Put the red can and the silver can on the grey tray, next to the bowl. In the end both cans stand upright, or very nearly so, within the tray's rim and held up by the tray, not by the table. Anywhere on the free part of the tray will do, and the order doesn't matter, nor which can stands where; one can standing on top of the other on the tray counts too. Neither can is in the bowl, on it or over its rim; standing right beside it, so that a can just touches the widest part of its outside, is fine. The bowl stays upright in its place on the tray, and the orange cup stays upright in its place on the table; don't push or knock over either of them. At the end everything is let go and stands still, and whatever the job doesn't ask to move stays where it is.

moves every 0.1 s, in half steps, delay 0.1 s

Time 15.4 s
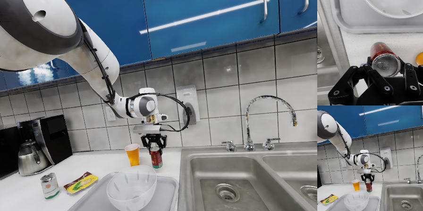C506 R482581412499600503405498531058e442465309

R404466483493482497490
R408474473492484495490
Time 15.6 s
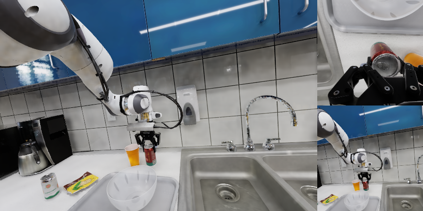C506 R474579412498600502403498526058e439463308

R411474471495484496490
R414472469497486495490
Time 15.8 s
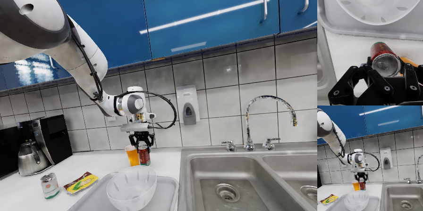C506 R466580411498600501402497521058e437462307

R413472468499486494490
R416474468499486494490
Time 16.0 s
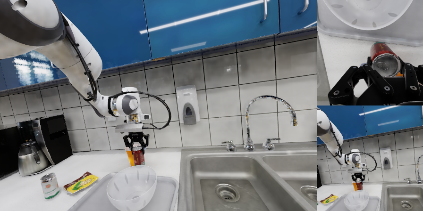C506 R459579410497600500401497517058e435460306

R415478467499486494490
R415480467500488493490
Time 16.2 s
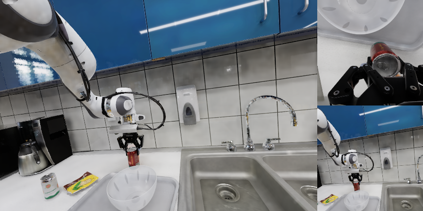C506 R451579408497600499401497512058e433459304

R417482466500488493490
R419488462500488493490
